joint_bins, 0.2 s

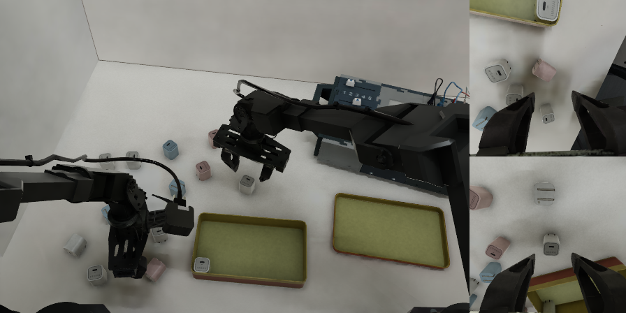R joints 39 36 -4 -2 57 67, 364 16 71, 0 0 -100, -43 -90 0, 52. L joints -19 -2 58 -5 43 70, 167 225 80, -19 0 -98, -98 -7 19, 53. Camera -110 44 820, 57 0 -82, 0 -100 0

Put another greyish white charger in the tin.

128 128 128 128 128 128 200 149 120 140 135 116 139 198
